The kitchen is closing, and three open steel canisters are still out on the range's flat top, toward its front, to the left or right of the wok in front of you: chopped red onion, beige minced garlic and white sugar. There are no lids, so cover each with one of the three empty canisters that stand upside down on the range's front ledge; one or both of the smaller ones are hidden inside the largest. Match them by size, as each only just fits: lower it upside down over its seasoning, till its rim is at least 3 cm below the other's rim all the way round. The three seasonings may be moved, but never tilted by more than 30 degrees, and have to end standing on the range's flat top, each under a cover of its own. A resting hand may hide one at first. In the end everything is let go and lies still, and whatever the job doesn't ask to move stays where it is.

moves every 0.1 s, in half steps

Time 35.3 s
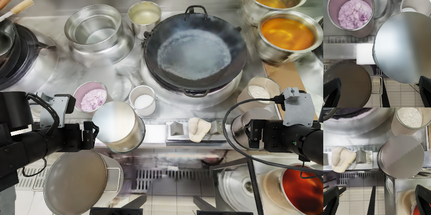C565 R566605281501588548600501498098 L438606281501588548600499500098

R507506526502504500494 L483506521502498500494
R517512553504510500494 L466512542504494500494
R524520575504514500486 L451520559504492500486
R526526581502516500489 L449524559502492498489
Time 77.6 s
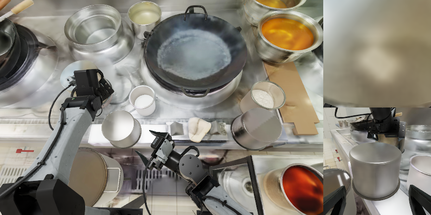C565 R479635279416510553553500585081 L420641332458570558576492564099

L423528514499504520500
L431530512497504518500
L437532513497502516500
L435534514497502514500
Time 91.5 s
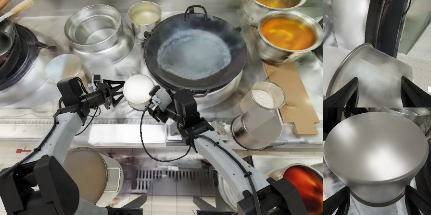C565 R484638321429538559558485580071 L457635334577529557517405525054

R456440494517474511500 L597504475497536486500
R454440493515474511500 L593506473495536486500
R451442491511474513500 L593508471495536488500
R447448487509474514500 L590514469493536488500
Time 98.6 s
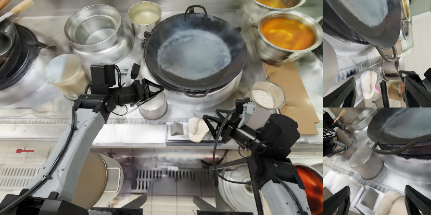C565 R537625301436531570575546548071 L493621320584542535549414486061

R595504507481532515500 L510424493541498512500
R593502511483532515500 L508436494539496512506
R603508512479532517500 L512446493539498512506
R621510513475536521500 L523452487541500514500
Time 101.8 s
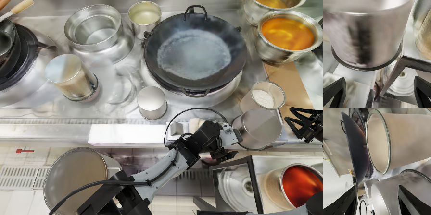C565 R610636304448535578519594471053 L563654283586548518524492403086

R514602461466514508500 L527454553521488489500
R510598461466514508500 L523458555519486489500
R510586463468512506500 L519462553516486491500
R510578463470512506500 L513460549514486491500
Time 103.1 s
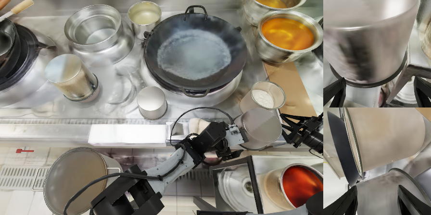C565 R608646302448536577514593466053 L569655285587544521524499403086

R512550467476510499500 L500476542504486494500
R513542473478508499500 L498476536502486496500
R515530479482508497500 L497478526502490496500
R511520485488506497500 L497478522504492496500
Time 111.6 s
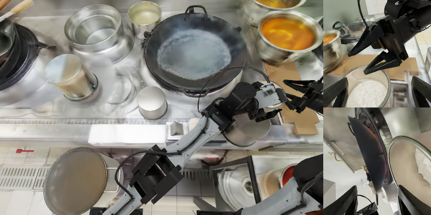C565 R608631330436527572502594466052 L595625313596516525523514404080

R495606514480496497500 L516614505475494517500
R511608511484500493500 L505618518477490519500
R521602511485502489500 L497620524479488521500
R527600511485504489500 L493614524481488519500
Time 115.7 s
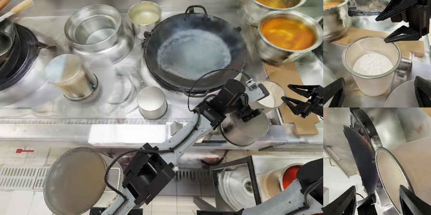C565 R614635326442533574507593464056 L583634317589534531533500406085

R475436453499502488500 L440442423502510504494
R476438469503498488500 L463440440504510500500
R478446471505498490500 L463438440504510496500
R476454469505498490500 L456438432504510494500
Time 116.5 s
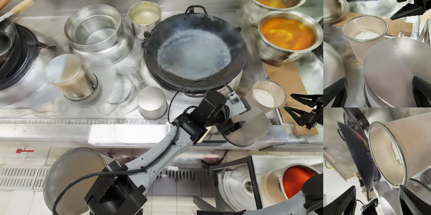C565 R611633314445539573507590457056 L564635304585543530533500406082

R472478463504500492500 L446458421500510494500
R472494463501500490506 L456478426500510496500
R470502468503502488506 L469494438498510496500
R470504472503500490500 L483482451502510492500
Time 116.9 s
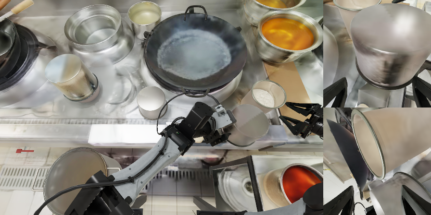C565 R608639308446543573507588453061 L554646296581551527534497406082

R475498477502500492500 L494442462507508486500
R479492487504500492500 L506422472511508479505
R482488493506500492500 L515414477513508477505
R482482495508500492500 L517418481511508479500
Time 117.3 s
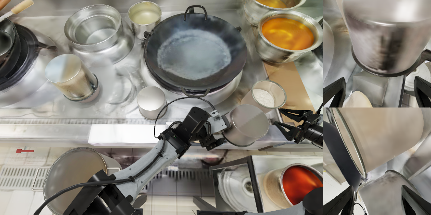C565 R606644305447545572507587451061 L551650294580553527533497406086

R484478497506500494500 L519420481509508479500
R484476499506500496500 L519420483509508479500
R486476499506500496500 L519426483509508481500
R486476499506500496500 L519430483509506481500
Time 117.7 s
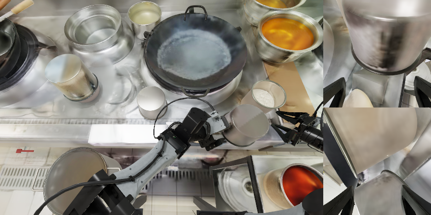C565 R605647304448546572507586449061 L551651294580553527533497406086

R486476499508500494500 L521432483509506481500
R488470503508500494500 L521432483507506482500
R488464503508500496500 L523428483507508482500
R490460505508498496500 L523426483507508482500
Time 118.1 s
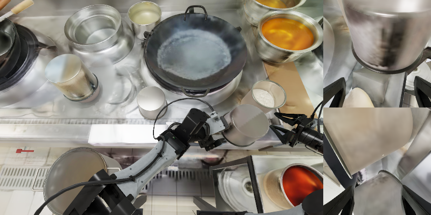C565 R604649303448547572507586449061 L550652294580553528534498406086

R490460505508498496500 L523426483507508482500
R490460507510498493500 L525426483507508482500
R490460507510498493500 L525426483507508482500
R490464505508498496500 L523428483507508482500
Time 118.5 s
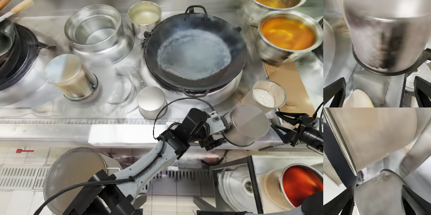C565 R604646303449547573509587451061 L551649295581551528533498406086

R494478504 L517436487505506484500
R496492504 L515452487503506488500
R496496504 L512476491500504494500
R496496504 L508490496
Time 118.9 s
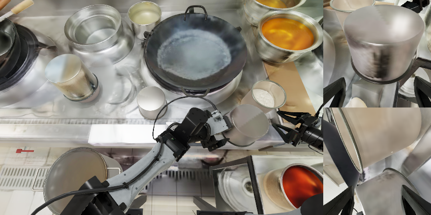C565 R604644303450546573509587452061 L552643293585546526531498405086

R498496504 L506492502
R498498504 L504492504
L502494504
hold
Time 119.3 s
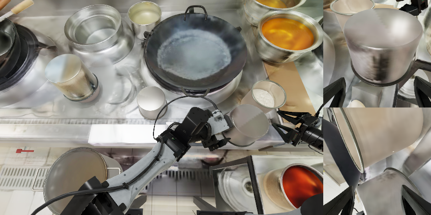C565 R604644303449545573509587452061 L553642293585545526531498405086

hold
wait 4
R498514500502502500500 L502516502
R494526498 L506528502502502500500
R487528491 L504528502
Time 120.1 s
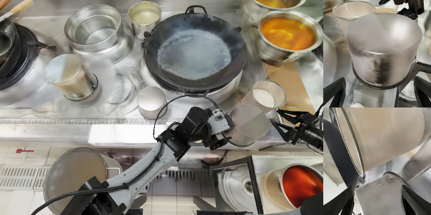C565 R604645305451545575511588454061 L554640294586543527531500405086

R477528485496504506500 L506546500
R479524487 L508558498496504506500
R473520485496504506500 L510566497496504508500
R477516485498504506500 L510562495496504506500
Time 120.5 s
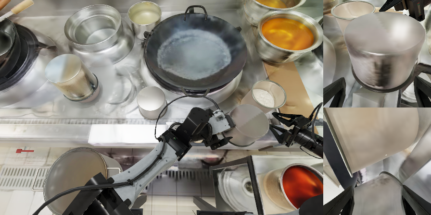C565 R602649304452544576510589455061 L555643294586542527530500405086

R481510487 L506552496498504506500
R481510487 L506548498498504506500
R479510487 L508548498498504506500
R475510485 L512550497498504506500
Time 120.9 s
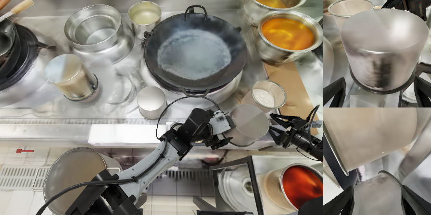C565 R601651303452543576508589455061 L556645294587542527529500404086

R477508487 L512544497498504506500
R483506489 L508536500498504504500
R489504491 L506528502
R489504491 L504528502
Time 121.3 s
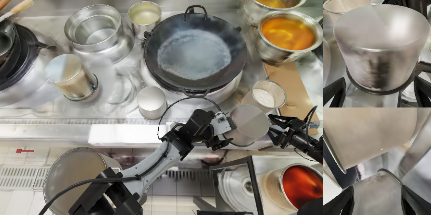C565 R599651303452543576508589455061 L557646294587543526529499404086

R489504491 L504528502
R489504491 L502530502
R494502494 L500526500
R498502496 L500514500
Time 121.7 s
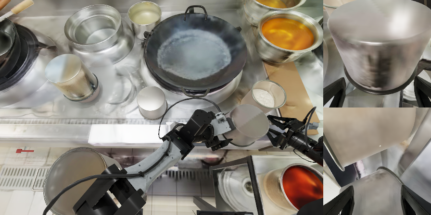C565 R598651302452543576507589454061 L558649294586544525528499404086

L500506500
hold
hold
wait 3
R470498496 L526498499500502498500
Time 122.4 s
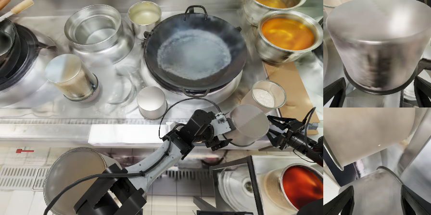C565 R598652301452543576507589454061 L558650294586544524527500404086

R440498493500498502500 L554494497502504496500
R446496495 L550492495
R454500495493496516500 L536478490504504492500
R436504493494486528500 L539462478507510486500
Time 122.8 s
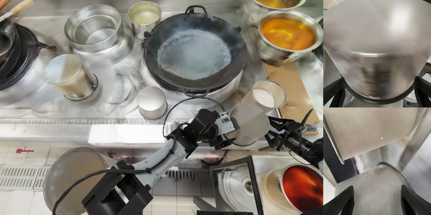C565 R596650300456545578508588454061 L562651295587544524527500404086

R419502492494480536500 L544448470509514481494
R405498489494476542500 L550434461513518477494
R405498493500474538500 L548432461513516477493
R408500499504474534500 L546432461513516477495
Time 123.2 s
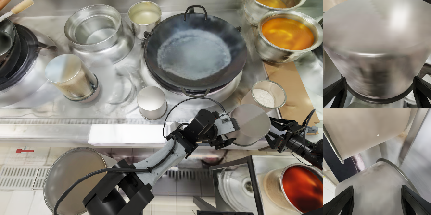C565 R596650299455546577502586450061 L562650295588541524525501403083

R408498501506472532500 L546426461513516477500
R408494501508472532500 L546422463513516477500
R410484503510472530500 L544414462513516473507
R410474505512472529500 L542408460512516469500
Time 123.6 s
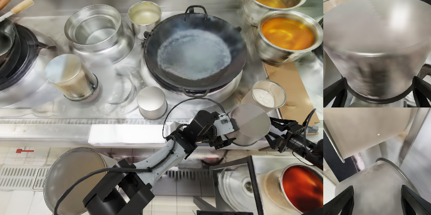C565 R595649299454546576503586450062 L562650295589539524525502403082

R410466505512472527500 L540400460512516465500
R410462505512474527500 L536392460512516463500
R410456505514474527500 L534390460512516463500
R410452505513474525500 L532388460512514463500
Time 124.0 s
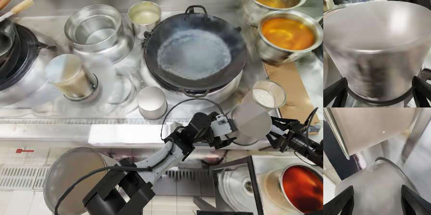C565 R595646299454546576504586450062 L562648295592531525525504403081

R410446505513472525500 L530386458510514463500
R410440507513472525500 L528386456510514463500
R410434507513474523500 L526386457508512464500
R410428507513474523500 L526386455508512466500
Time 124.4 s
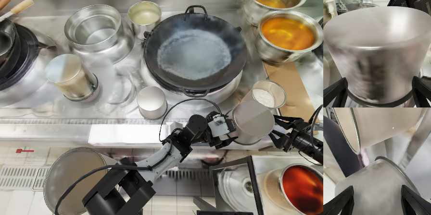C565 R595641298454547575506586450062 L562644294594522526525503403081

R410418507513474525500 L526384455506512468500
R410412509514474527500 L524380455504512470500
R408404511516474527500 L528364454506510472500
R411398513518474527500 L530350456509510473500
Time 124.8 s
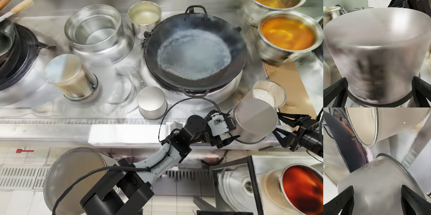C565 R594634298454549574508586449062 L562639294595516526526501404081

R413416513518474527500 L530362456511510475500
R415416513518476529500 L532360456511510477500
R419410512518476529500 L534358454509512477500
R421416514518476529500 L536360456511512477500
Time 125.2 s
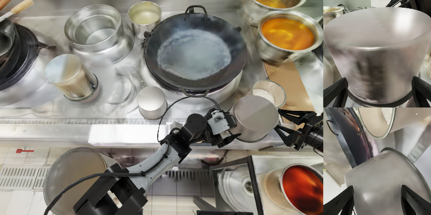C565 R592627297452548573508586449062 L561636295594517529530498405081

R427430516519478525500 L537360452515516475500
R431448514517480525500 L537370446517518475500
R453444523515484523500 L541376438515524479500
R473440525513488521500 L545380437511524481500
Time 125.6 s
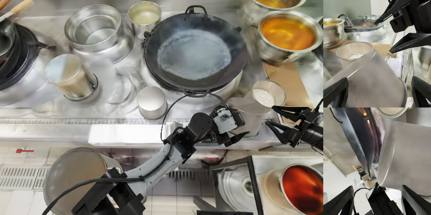C565 R585623298443542571504587451062 L564628294595512529529500404080

R514448541511494513500 L551412473505516488500
R547468556506498508500 L553454513502504496500
R547496552500498508500 L545482524
R553506553500500506500 L550514531498498506500
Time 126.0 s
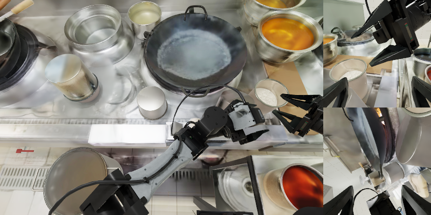C565 R588614305440536571502590457062 L574617293597506522521503402080

R561502557504500504500 L556516537500498508500
R557500553506500504500 L550500535504496504500
R563504555510500505500 L550492535510496501500
R569504556514500505500 L554494537514494503500
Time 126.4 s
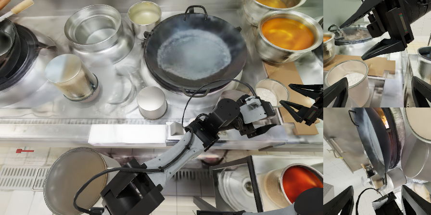C565 R596613314439532572503592462062 L583619299598508521520505402080

R563504551514500505500 L548498533514494503500
R565508553516500507500 L550504537516494505500
R573506556520500507500 L556502543518494505500
R560508543516502507500 L542500534514494503500
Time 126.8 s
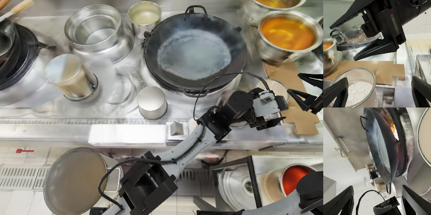C565 R604611322438524575504596472062 L592619305597507522521514403080

R550526533510500507500 L533508524512494503500
R544534530506500508500 L529512522510494503500
R533558524502500506500 L521534517506492506500
R521582515498500506500 L509560512500492508500
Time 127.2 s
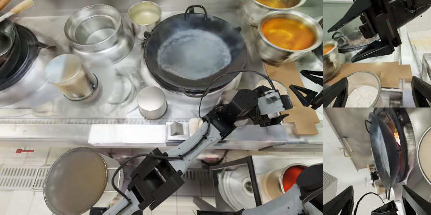C565 R608614327438520576505597478062 L596621307597507523521519404080

R507590512491500511500 L499558516498492508500
R497590516485498513500 L493554522496492508500
R497566522486498509500 L488544533494492508500
R498558530488498505500 L486532539494492506500
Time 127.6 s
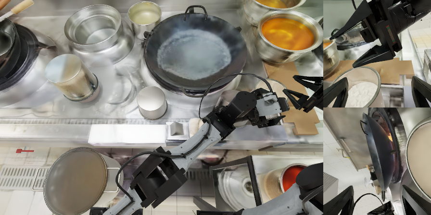C565 R608622328437520575502597476062 L597626308597509523521519404080

R498554534490498503500 L484524541494494506500
R504548532490500501500 L484514543494494504500
R507552524486502501500 L488510535492494502500
R509558520484502499500 L491514527490494503500
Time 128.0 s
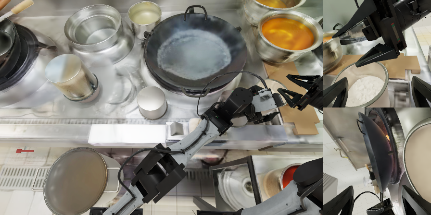C565 R606625330436521573502596474062 L596629313596512525523518404080

R511564517482502497500 L497524516486494505500
R509570516482500497500 L501530512484494505500
R511576513482500495500 L502534508482494505500
R511580511484500493500 L504538504480494505500
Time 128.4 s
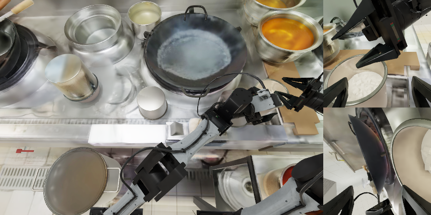C565 R606630331435526572501594467062 L596633313596515525523514404080

R511594509484500493500 L504540506482494507500
R508606508482498495500 L503542510484492507500
R504596506484498499500 L501540512486492507500
R520600507486502495500 L493556520485488511500
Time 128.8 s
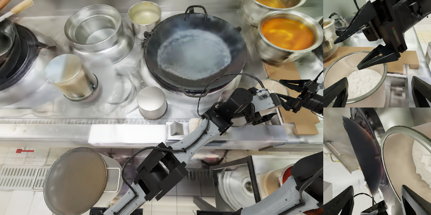C565 R607634331436529571505594466062 L596634314595517525523510403080

R534610506483506491500 L485568527485488515500
R538616506481508491500 L484574529485486515500
R544612500480510493500 L482578529485486515500
R546610495478510495500 L476582531483486515500
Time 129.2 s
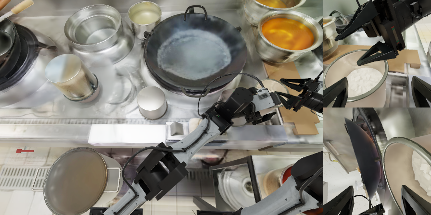C565 R608634333438529572509595470061 L596635314595519526525510404080

R548608493478512495500 L472584534483486517500
R552606493478512493500 L470586534483486517500
R556606491478514493500 L468588536483486517500
R556604491476514495500 L468590534481486517500
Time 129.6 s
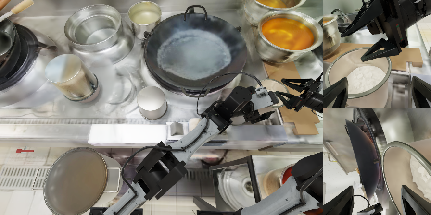C565 R610634333439530573512595471061 L595635316594520527526509404080

R560602491476516495500 L468592534481484517500
R558602491476516495500 L466594536481484519500
R554602491476514495500 L466594536481484519500
R546602492476514497500 L466592536483484517500
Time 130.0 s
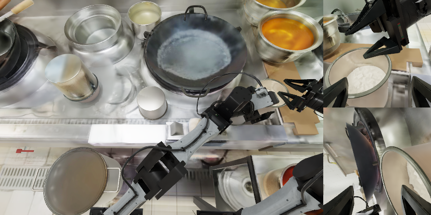C565 R612635333441530575513595472061 L595635316594520527526509404080

R544600492476512499500 L466592536483484517500
R542600492474512499500 L466594536481484517500
R538600492474512501500 L466594536481484519500
R538600492474512499500 L466594536481484519500
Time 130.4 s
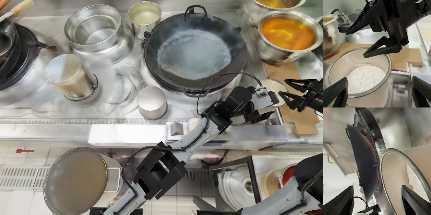C565 R613635333441530575513595472061 L595635316594520527526509404080

R536600492474512499500 L466592536483484517500
R536600492474512499500 L466592536483484517500
R536600492474512499500 L466594536481484519500
R536600492474512499500 L466594536481484519500
R536600492474512499500 L466592536483484517500
R536600492474512499500 L466592536483484517500
R534598492474512499500 L466594536481484519500
R534598492472512500500 L466590534483486517500
